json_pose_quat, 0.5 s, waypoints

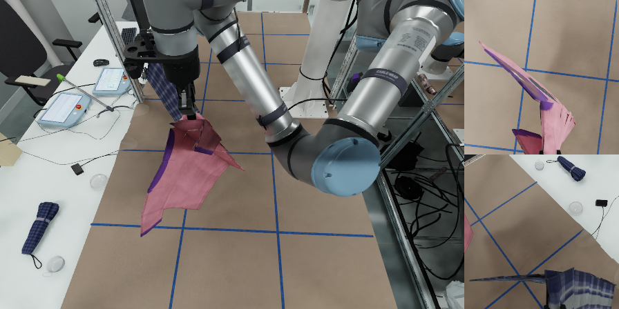R 666 262 582, 20 29 -94, 77 -64 -3, 12. L 497 700 587, 0 0 -100, 10 -99 0, 12. Camera 379 1116 1001, 3 -58 -81, -100 -3 -1
{"right": {"position": [0.666, 0.262, 0.582], "rotation": [0.090, -0.891, -0.416, -0.156], "gripper": 0.012}, "left": {"position": [0.497, 0.700, 0.587], "rotation": [0.001, 0.999, 0.050, 0.001], "gripper": 0.012}}

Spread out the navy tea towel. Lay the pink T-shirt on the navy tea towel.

{"right": {"position": [0.598, 0.183, 0.453], "rotation": [0.078, -0.864, -0.474, -0.149], "gripper": 0.000}, "left": {"position": [0.497, 0.700, 0.588], "gripper": 0.000}}
